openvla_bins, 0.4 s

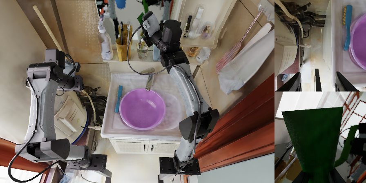R 34 -300 646, -51 -73 45, 76 -63 -15, 22. L -288 -22 698, 7 17 98, 100 -2 -7, 42. Camera 873, -1 -57 -82

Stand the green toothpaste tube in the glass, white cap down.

128 128 128 128 128 128 43 125 128 128 131 126 130 111
